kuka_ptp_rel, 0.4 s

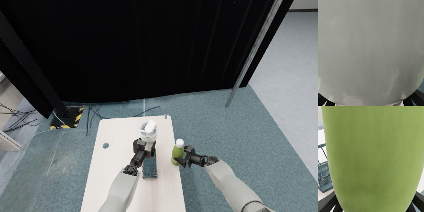R joints -16 -11 25 39 -5 26 45, 575 -62 149, 44 84 -32, 88 -47 -1, 71. L joints 0 10 -17 -67 9 -19 9, 614 118 248, 92 -37 -13, -37 -93 -1, 80. Torso joints -92. Base. Camera 158 59 1069, 66 0 -75, 0 -100 0

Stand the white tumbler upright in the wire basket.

R: GRIP(29.4)
L: PTP_REL {A1 3.17, A2 -0.90, A3 0.42, A4 6.55, A5 0.71, A6 -2.97, A7 0.92}
L: GRIP(39.6)
